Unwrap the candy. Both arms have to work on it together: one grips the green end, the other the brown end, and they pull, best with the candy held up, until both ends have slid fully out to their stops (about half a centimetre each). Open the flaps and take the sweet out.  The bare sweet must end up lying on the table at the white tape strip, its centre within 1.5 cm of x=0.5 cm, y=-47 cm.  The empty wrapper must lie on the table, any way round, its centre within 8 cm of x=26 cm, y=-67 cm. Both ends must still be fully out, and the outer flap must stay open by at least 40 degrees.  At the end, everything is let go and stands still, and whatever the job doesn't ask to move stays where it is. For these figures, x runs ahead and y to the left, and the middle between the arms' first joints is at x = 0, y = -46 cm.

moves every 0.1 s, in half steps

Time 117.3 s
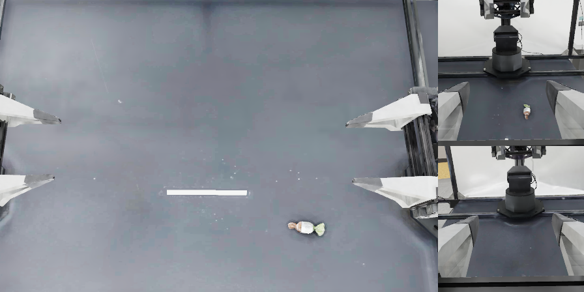C574 R538624281400491500500499600063 L452625285600494497497497400063

R493512518505508492468 L526494498501500508463
R484526535511514485468 L550488499501500518463
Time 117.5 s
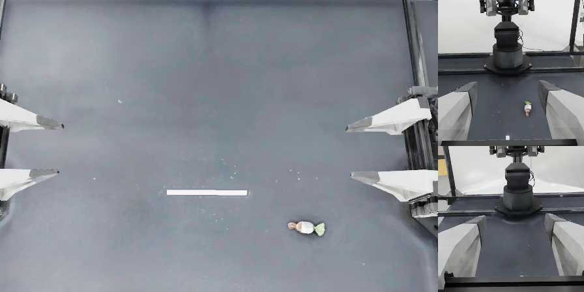C574 R538625283400493502502498600043 L454626285600498498498498400041

R477548568518526471481 L596478496500502530477
R472560590521532460500 L626474492498504536495
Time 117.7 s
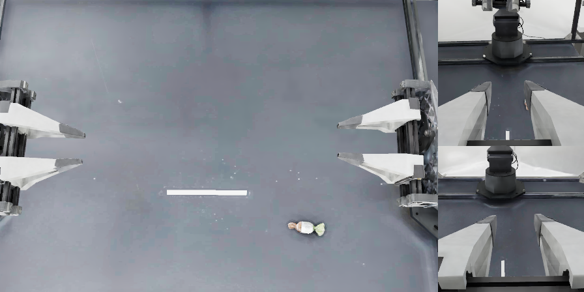C574 R536631289401503509509491599032 L462625285600508497497498400027

R475572604521532452500 L644488488499504542500
R483576605521530450500 L647498486499504542500
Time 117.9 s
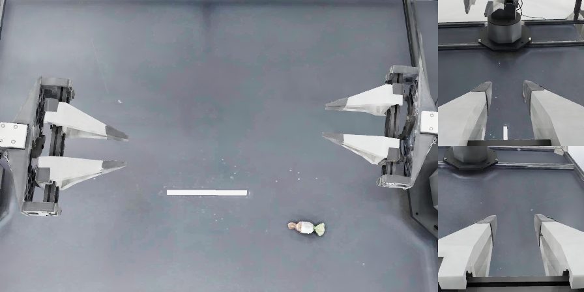C574 R534638298404518520517483597032 L475625284597523496497497400027

R493582607518524445500 L645512486501504540500
R501584604516520443500 L641520484501504538500
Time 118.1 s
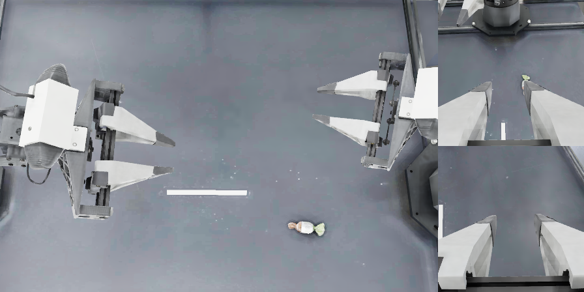C574 R534647307410533529520474594032 L488628283593536495496497400027

R510578594510516447500 L635536483500506536500
R511554567502506464500 L585520486499504522500
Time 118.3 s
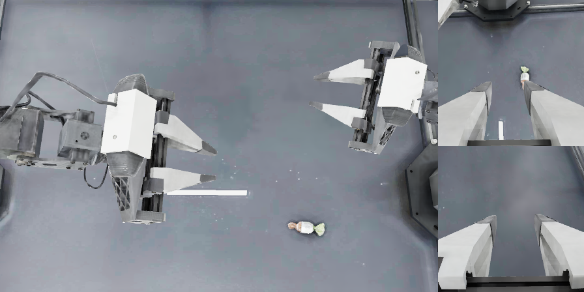C574 R536655315418547534519466592032 L499633282588548494495497400027

R517560569496502464500 L581524487499504520500
R521570573488498465500 L593538484500504524500
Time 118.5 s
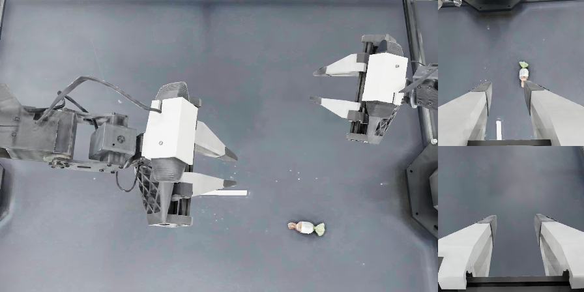C574 R538661320425557533512463592032 L506638281584555493494496400027

R527578580479500463500 L607562481500506530500
R525568572478494473500 L601576477500506530500
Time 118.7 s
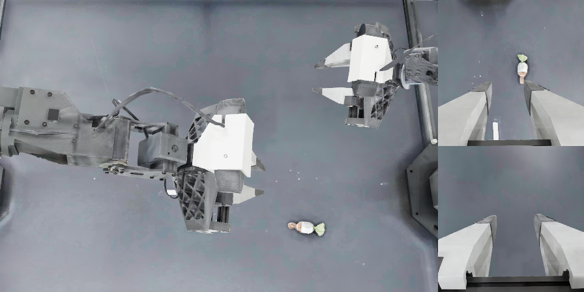C574 R541670326432568528507468594032 L515647280576564492493496400027

R522562565479488481500 L593582478500506530500
R518552563482488497500 L581590479500506528500
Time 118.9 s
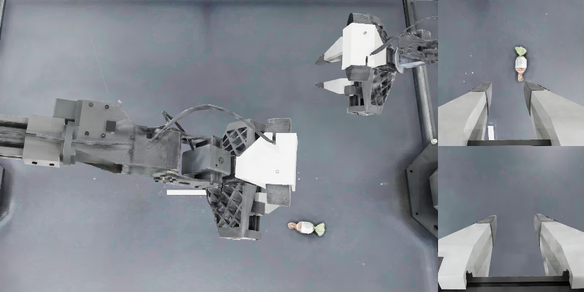C574 R543676332436574520500473596032 L523658279568573491492495400027

R518548561482488505500 L573592479500506526500
R511538551489492511500 L561596480500506524500
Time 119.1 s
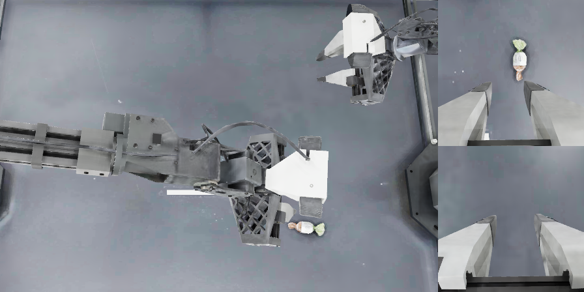C574 R546681337435574514496478597032 L529669277560580490491494401027

R507530544493496513500 L553596480499506522500
R500524528497498512500 L539582481499504516500
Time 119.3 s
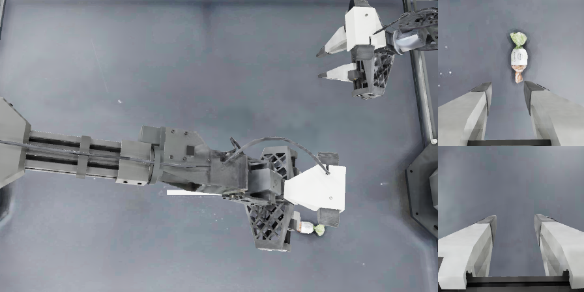C574 R547685340433573511495480598032 L532682276552585489490493401027

R499520520499500510500 L529562484499504508500
R497506512500500506500 L521532489
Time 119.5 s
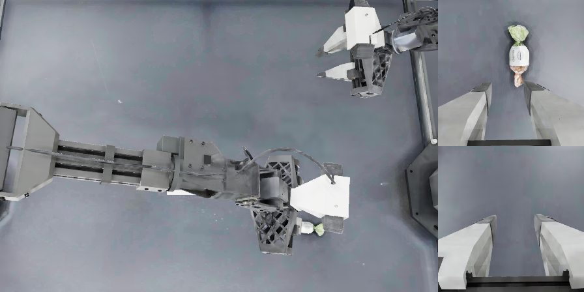C574 R547688341431572511495480598032 L533691275547587488490493401027

R496496504 L518510493500502496500
R494490500 L518484493499500492500
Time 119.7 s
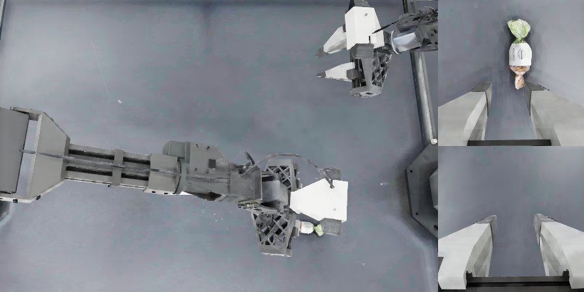C574 R547688341431572511495481598032 L534696275546588488489492401027

R494488500 L516466495499500492500
R494488500 L518456495499500490500
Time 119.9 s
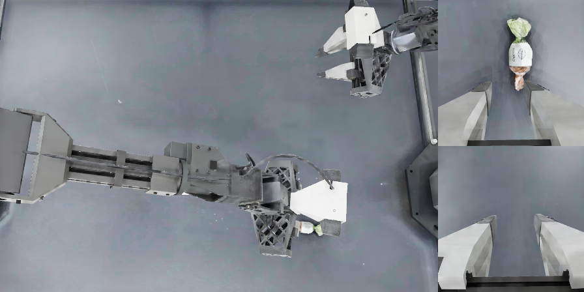C574 R547688341431572511496481598032 L534696275546588488489492401027

R494488500 L516456495499500490500
R496490502 L516456495499500490500
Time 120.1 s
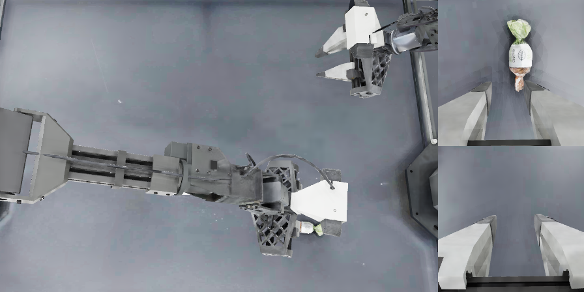C574 R547688341431571511496481598032 L534696275546588488489492401027

R498490504 L514454493499500490500
R496492502 L512458495499500492500
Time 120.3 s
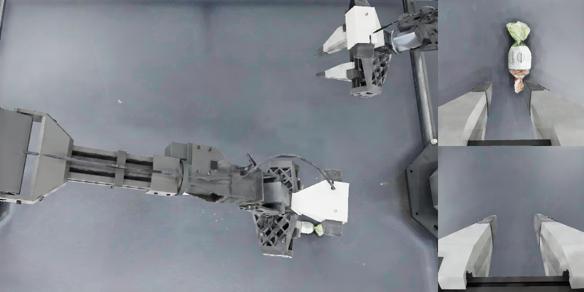C574 R547687341430571511495481598032 L534696275546588488489492401027

R498494502 L512458495499500492500
L508468497500500494500
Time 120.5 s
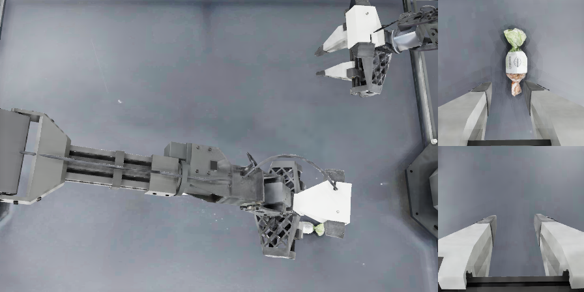C574 R547687341430571511495480598032 L535693274548587488489493401027

L504480502
L502490502
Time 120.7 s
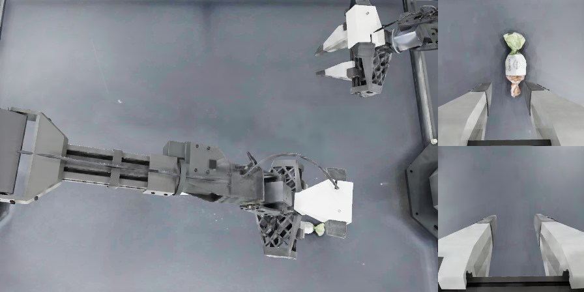C574 R547687341430571511495480598032 L536691274549586488489493401027

hold
hold
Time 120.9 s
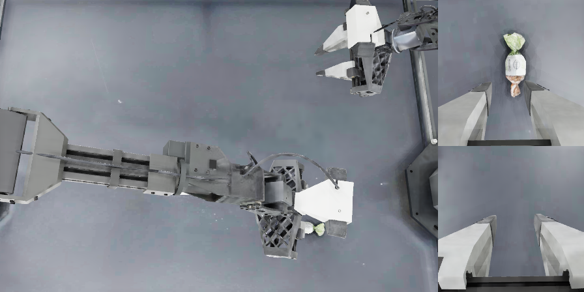C574 R547687341430571511495480598032 L536691274549586488489493401027

hold
L500516494
L499534484
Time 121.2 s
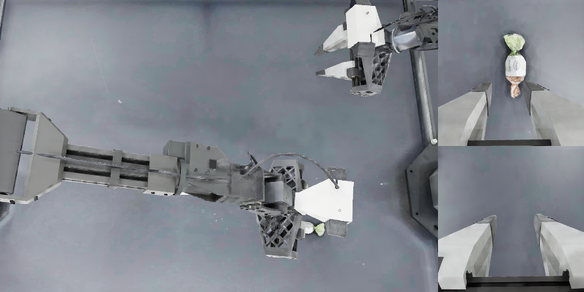C574 R547687341430571511495480598032 L536691274550586488489492401027

L499552484
L493572486
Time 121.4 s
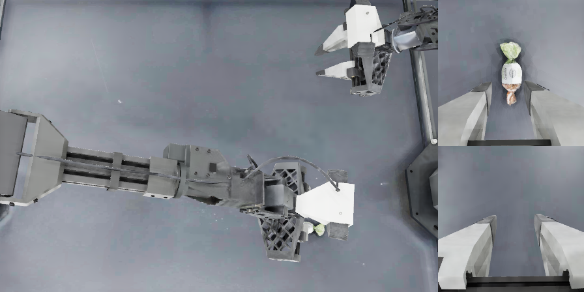C574 R546687341430571511495480598032 L537692272552584488489492401027

L485578491500500506500
L486570497501500508500
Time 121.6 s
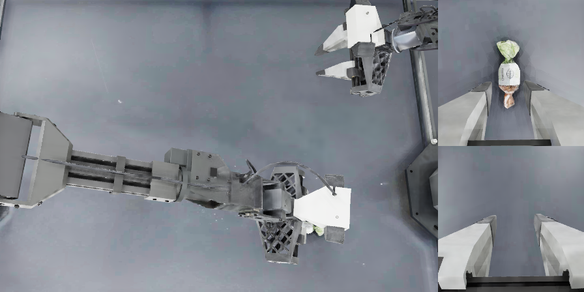C574 R546687341430571511495480598032 L537695272552584488489492401027

L486556497501500508500
L486550499501500508500
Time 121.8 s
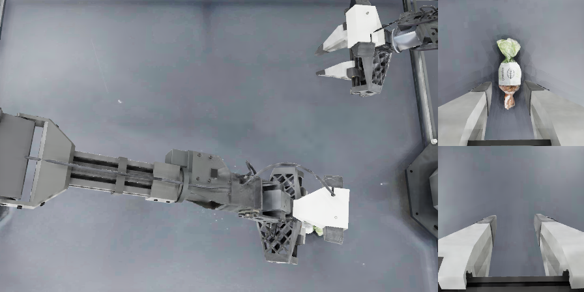C574 R546687341430571511495480598032 L537696272552584488489492401027

L486542497501500508500
L484542497501500508500
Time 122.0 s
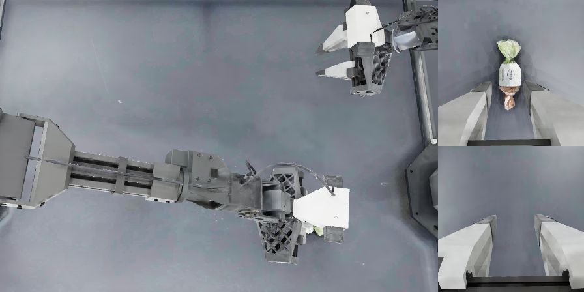C574 R546687341430571511495480598032 L537696272553584488490492401027

L484542497501500508500
L484542497503502508500
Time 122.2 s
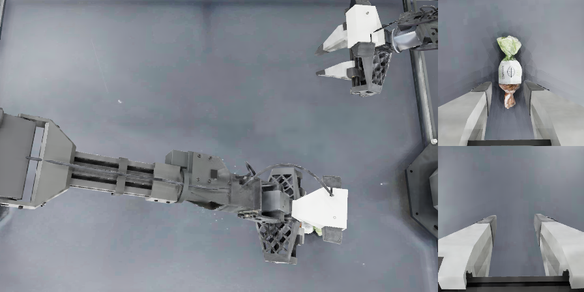C574 R546687341430571511495480598032 L537698272551585488490492401027

L490532499500500506500
L492522499
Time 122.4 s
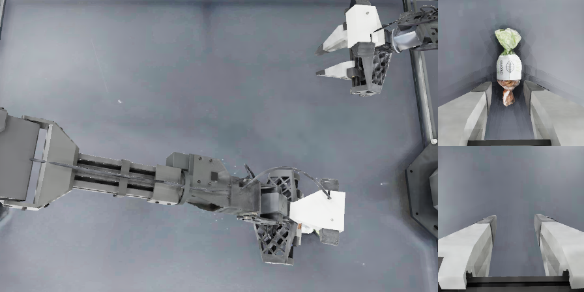C574 R546687341430571511495480598032 L536700272550586488490492401027

L496510498
L500502500
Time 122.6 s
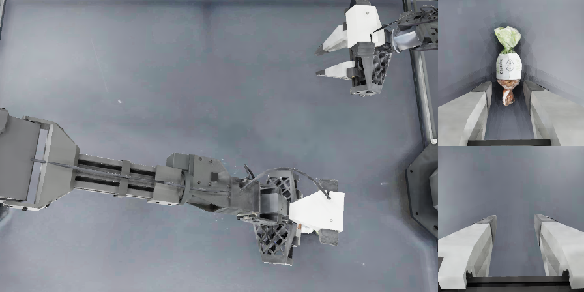C574 R546687341430571511495480598032 L536701272550586488490492401027

L498504502
L498504502
hold
hold
hold
hold
L498504500
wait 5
L500502500500500500495
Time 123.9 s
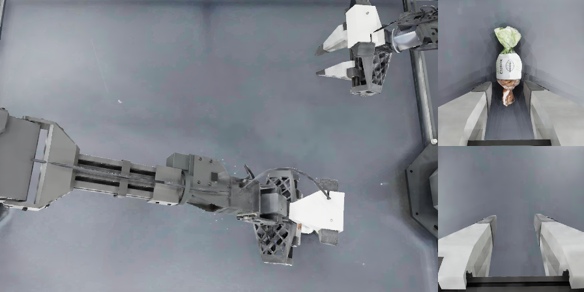C574 R547687341430571511495480598032 L536701272550586488490492401026

L500502500500500500495
L498502500500500502493
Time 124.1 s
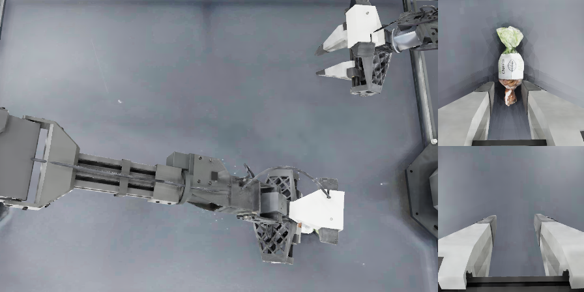C574 R547687341430571511495480598032 L536701272550586489490493401022

L498502498500502502493
L498502496500502500493
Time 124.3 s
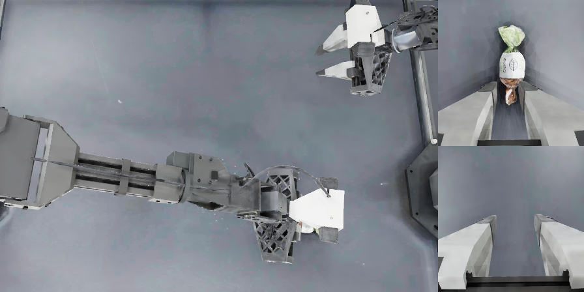C574 R547687341430571511495480598032 L536701273550586489490492401017

L500502494500502500493
L500500494500502500494
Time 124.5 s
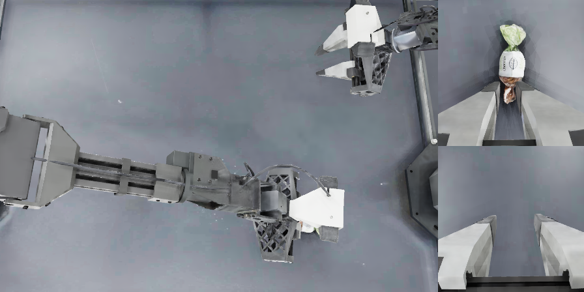C574 R547687341430571511495480598032 L536701273550586489490492401012

L499502492500502500495
L499502492500502500495
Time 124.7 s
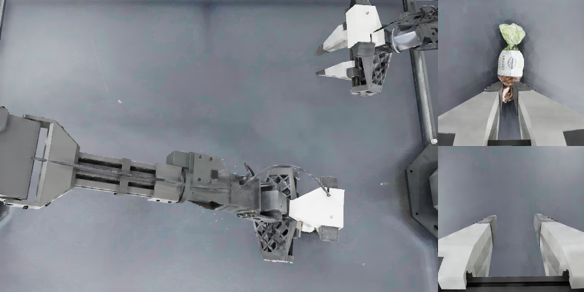C574 R547687341430571511495480598032 L536701273550586489491492401008

L499502492500502500495
L499502492500502500495
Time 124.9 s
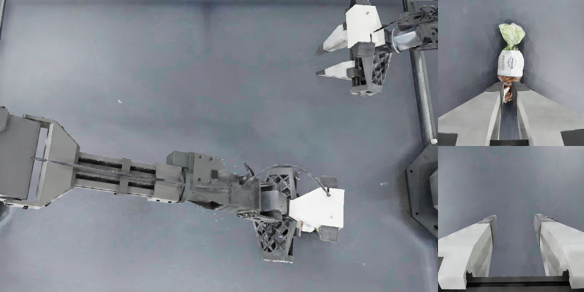C574 R547687341430571511495480598032 L536701273550586488491492401007

L499502492500502500495
L497502492500502500495
L498488494500502500506
L498476494
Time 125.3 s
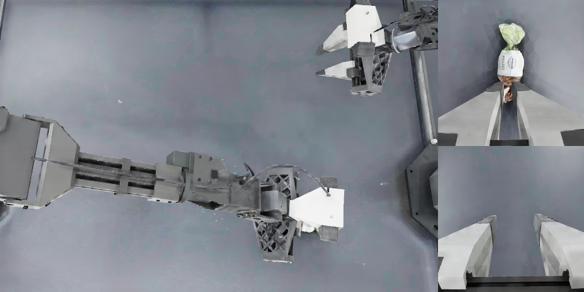C574 R547687341430571511495480598032 L535701273550586488491492401007

L490456525500500502500
L484434557498498500500
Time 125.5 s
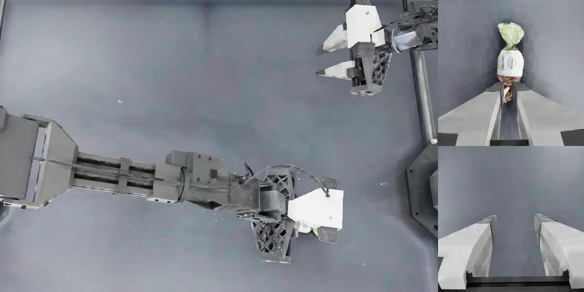C574 R547687341430571511495480598032 L533701273546588488489492401007

L483430607494494496500
L488432651491488493500
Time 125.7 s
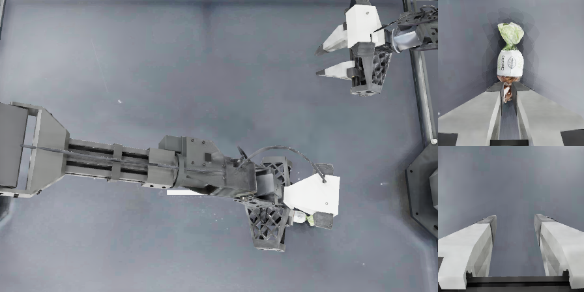C574 R547687341430571511495480598032 L531698280545588486489490401007

L490446677491484491500
L488454677491486491500
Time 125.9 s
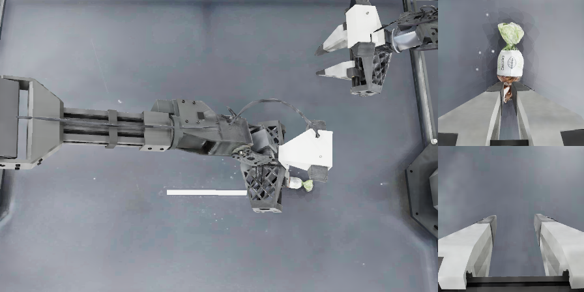C574 R547687341430571511495480598032 L529697295546588485493487401007

L489456667491488489500
L491456663491488487500
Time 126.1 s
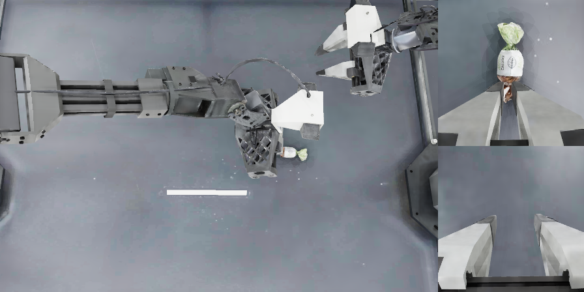C574 R547687341430571511495480598032 L527696309547587484496484401007

L499458662493486484500
L505460666495488482500
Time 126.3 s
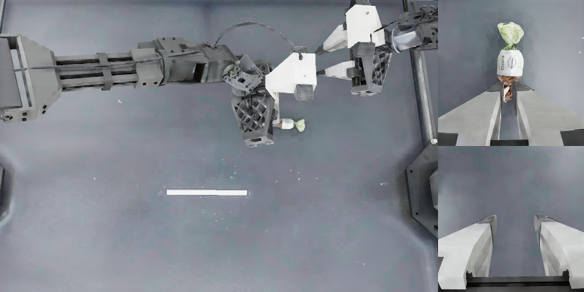C574 R547687341430571511495480598032 L527694322551585483498482402007

L510474648497490486500
L513480629497492488500
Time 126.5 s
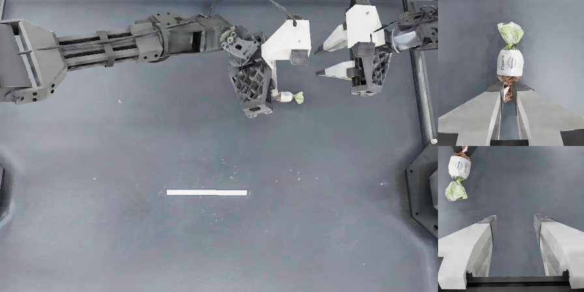C574 R547687341430571511495480598032 L527694334553583483501480402007

L518480595499494490500
L523478567501498492500
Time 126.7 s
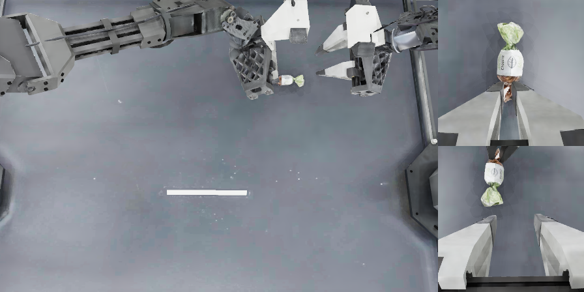C574 R547687341430571511495480598032 L528695341554583483502479402007

L519478541501498492500
L514474525504498494500
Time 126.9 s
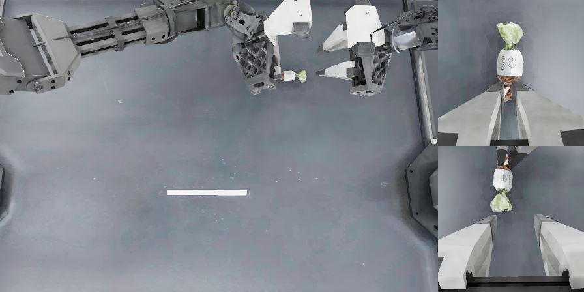C574 R547687341430571511495480598032 L529695343554582483502479402007

L511474519504498494500
L509474517504498494500
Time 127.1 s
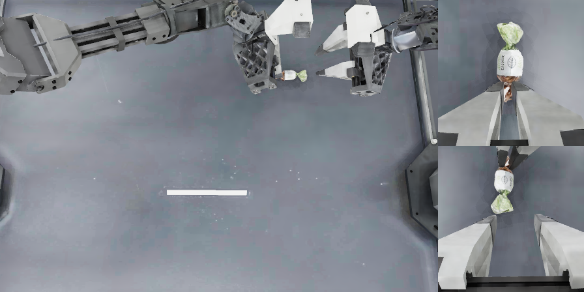C574 R547687341430571511495480598032 L529695343554582483501479402007

L507474520504498494500
L505474518504498494500
